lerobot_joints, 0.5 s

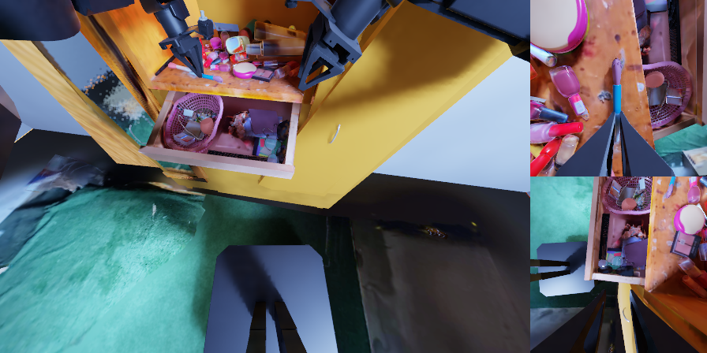R joints -92 36 80 -100 -92 22 73, 539 -54 86, 12 43 -89, 99 -8 9, 34. L joints 100 -14 -118 32 -25 -81 64, 716 224 13, -6 -22 -97, -93 37 -3, 7. Torso joints 100. Base. Camera 217 26 247, 50 0 -87, 0 -100 0
{"right_j1.pos": -92.0, "right_j2.pos": 36.4, "right_j3.pos": 80.4, "right_j4.pos": -100.2, "right_j5.pos": -91.9, "right_j6.pos": 21.7, "right_j7.pos": 72.8, "right_grip.pos": 34, "left_j1.pos": 100.2, "left_j2.pos": -13.6, "left_j3.pos": -118.0, "left_j4.pos": 31.7, "left_j5.pos": -24.6, "left_j6.pos": -80.6, "left_j7.pos": 64.3, "left_grip.pos": 7, "t1.pos": 100.0, "forward.pos": 0.0, "left.pos": 0.0, "turn_left.pos": 0.0}

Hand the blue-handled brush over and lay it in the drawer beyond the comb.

{"right_j1.pos": -92.0, "right_j2.pos": 36.4, "right_j3.pos": 80.4, "right_j4.pos": -100.2, "right_j5.pos": -91.9, "right_j6.pos": 21.7, "right_j7.pos": 72.8, "right_grip.pos": 34, "left_j1.pos": 101.9, "left_j2.pos": -13.1, "left_j3.pos": -121.5, "left_j4.pos": 32.4, "left_j5.pos": -25.7, "left_j6.pos": -81.1, "left_j7.pos": 69.2, "left_grip.pos": 0, "t1.pos": 100.0, "forward.pos": 0.0, "left.pos": 0.0, "turn_left.pos": 0.0}
